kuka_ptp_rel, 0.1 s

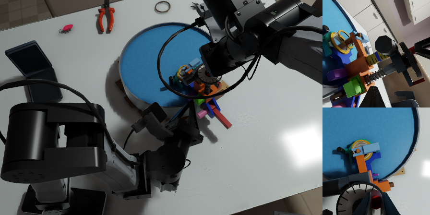R joints 43 95 87 -53 4 8, 312 -30 210, 41 27 -87, 56 -83 0, 12. L joints -76 106 23 76 -65 -63, 229 18 137, 98 -19 -5, -6 -53 84, 0. Camera -88 -1 737, 46 12 -88, 13 -99 -7

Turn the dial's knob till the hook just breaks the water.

R: PTP_REL {A1 0.25, A2 -1.06, A3 -1.12, A4 0.07, A5 0.18, A6 0.19}
R: GRIP(6.2)
